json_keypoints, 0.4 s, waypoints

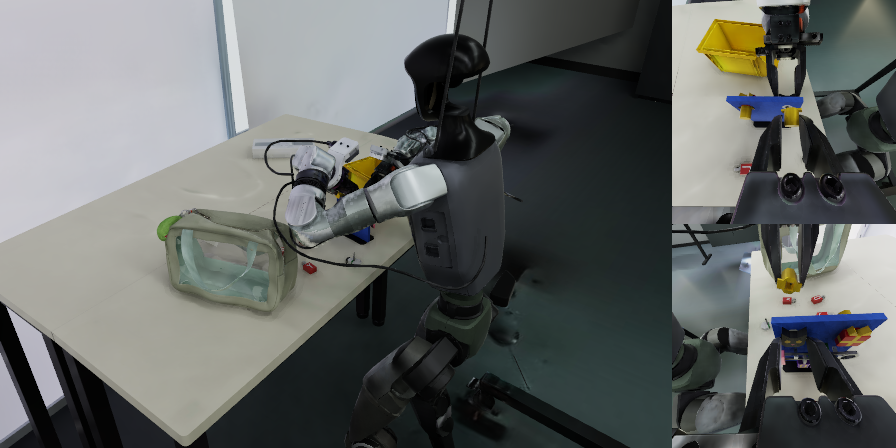R 225 -63 101, 10 89 -45, 99 -14 -6, 25. L 231 -9 145, -12 -73 -67, -99 15 1, 15. Camera -434 949 760, 51 -69 -52, -80 -60 0
{"right": {"points": [213.6, -169.5, 155.7, 203.0, -60.0, 102.5, 247.6, -66.3, 100.0]}, "left": {"points": [245.4, 78.9, 224.9, 213.3, -6.5, 145.0, 248.0, -11.9, 144.6]}}

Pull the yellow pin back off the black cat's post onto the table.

{"right": {"points": [213.5, -170.8, 154.7, 209.0, -62.6, 100.5, 242.3, -67.5, 98.4]}, "left": {"points": [242.2, 51.8, 226.2, 219.1, -35.0, 146.0, 238.9, -37.9, 146.0]}}
